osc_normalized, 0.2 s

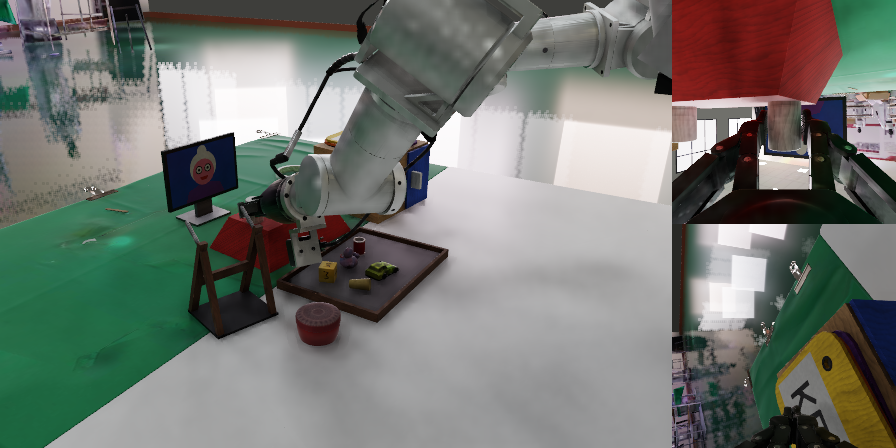R 507 -274 193, 71 -52 -48, -34 34 -88, 0. L 582 56 85, 80 -44 -41, 49 87 1, 33. Camera -96 820 501, 50 -76 -40, -84 -55 0

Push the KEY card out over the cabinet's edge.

[0.052, -0.011, -0.005, 0.284, -0.143, -0.261, 1.00, 0.007, 0.012, -0.001, 0.003, 0.001, 0.007, 0.03]
